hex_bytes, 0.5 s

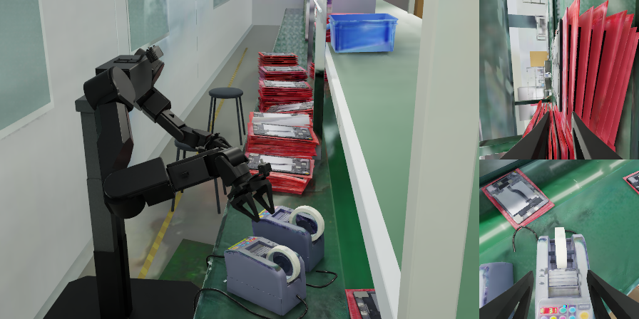R 63 619 1282, 53 71 -47, -66 1 -75, 58. L -37 743 2134, 88 19 -43, -19 98 5, 23. Camera 857, 0 34 94, 100 0 0

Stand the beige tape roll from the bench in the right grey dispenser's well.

8057FF805800800800665800800800800800800C15
